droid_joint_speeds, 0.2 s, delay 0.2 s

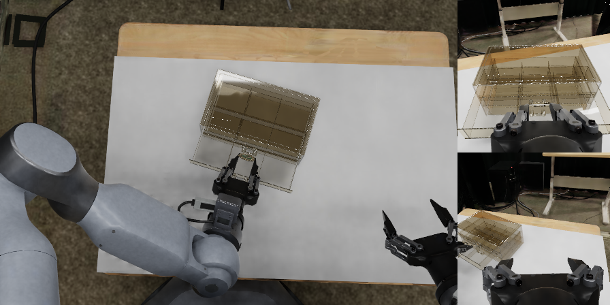R joints -117 72 70 136 25 -33 -37, 300 -322 245, 78 22 -58, 26 -97 -2, 90. L joints -5 -73 100 -108 -91 -29 -77, 410 -34 90, 77 -21 -60, -26 -97 0, 34. Camera 158 -6 1263, 22 1 -98, 3 -100 0

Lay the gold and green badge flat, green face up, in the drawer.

[0.00, 0.00, 0.00, 0.00, 0.00, 0.00, 0.00, 0.00, 0.04, 0.05, -0.06, -0.01, 0.04, 0.04, 0.04, 0.50]
